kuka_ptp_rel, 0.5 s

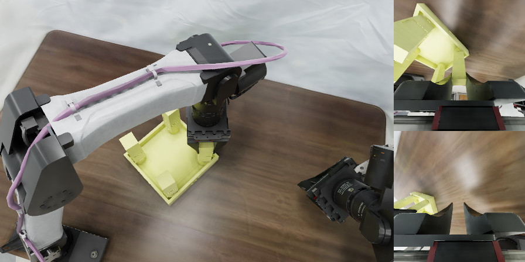R joints 4 67 41 -35 -8 39, 250 -213 87, 47 18 -86, -44 -80 -41, 28. L joints -39 119 105 -77 0 -56, 273 19 110, 0 0 -100, 29 -96 0, 30. Camera 83 -15 683, 36 10 -93, 27 -96 0

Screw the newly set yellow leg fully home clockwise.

R: GRIP(27.9)
L: PTP_REL {A1 -2.21, A2 2.28, A3 3.02, A4 -0.31, A5 -0.33, A6 29.35}
L: GRIP(0.0)
